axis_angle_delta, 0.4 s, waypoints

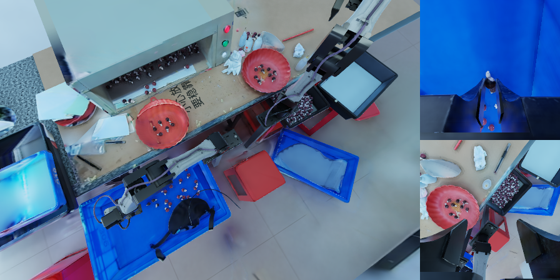R 127 -416 316, 28 -38 -88, -80 -60 0, 87. L -36 685 -169, 5 35 -93, 98 -19 -2, 17. Camera -130 302 798, 22 -13 -97, -50 -86 0

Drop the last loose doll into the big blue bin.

right position: 0.0 0.0 0.0
left position: -0.5 0.1 -2.6; rotation: -0.12 -0.83 -0.54 0.7; gripper: 0.2
